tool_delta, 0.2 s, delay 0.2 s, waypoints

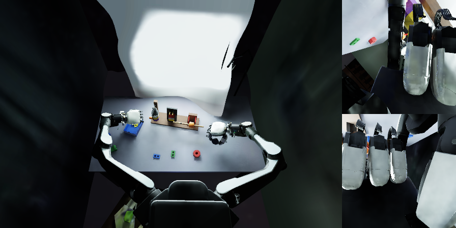R 293 1168 489, -30 72 -63, 88 -5 -48, 43, tips 42 110 74, 46 41 80, 22 79 11, 36 77 -2, 48 77 -19. L -258 1156 654, -5 96 26, 99 0 17, 48, tips 18 -110 82, 19 -36 84, 16 -73 18, 32 -72 8, 49 -71 -4. Camera 1248, 0 86 51, 100 0 0

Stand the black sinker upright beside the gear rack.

R464459503498524494482t500500500 L500500500500501500506t500501500i500499500
